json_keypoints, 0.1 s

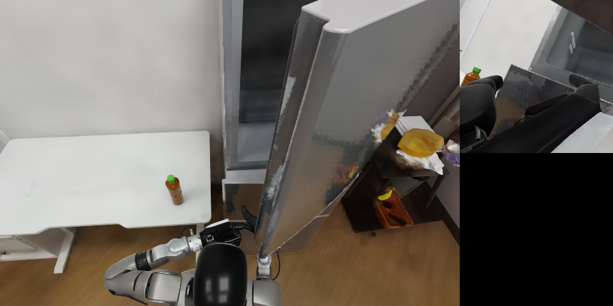R 330 -123 261, 63 64 43, 50 -76 41, 101, tips -2 50 197, 2 171 199, -6 101 122, -28 105 122, -47 110 119. L 132 -77 327, -44 -86 27, 89 -45 -1, 101, tips 19 48 197, 23 168 201, 23 99 124, 44 101 121, 65 103 122. Camera -104 -36 1087, 62 3 -78, 6 -100 1
{"right": {"points": [253.9, -200.1, 209.2, 299.6, -76.8, 236.1, 359.7, -168.8, 285.7], "thumb": [-2.3, 49.6, 197.3], "index": [2.1, 171.2, 199.2], "middle": [-6.3, 101.2, 121.8], "ring": [-27.6, 104.9, 121.6], "little": [-47.2, 110.1, 119.4]}, "left": {"points": [184.5, 25.9, 295.4, 186.2, -104.7, 326.8, 78.4, -49.9, 327.7], "thumb": [19.1, 48.1, 196.8], "index": [23.3, 168.2, 201.4], "middle": [23.2, 99.0, 124.0], "ring": [44.2, 100.7, 121.3], "little": [64.9, 102.6, 121.9]}}

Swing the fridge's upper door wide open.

{"right": {"points": [264.3, -185.5, 240.0, 305.4, -60.0, 264.8, 362.3, -148.7, 324.3], "index": [2.2, 171.5, 199.2]}, "left": {"points": [187.4, 39.0, 286.3, 191.5, -91.9, 316.5, 82.7, -39.0, 318.5]}}
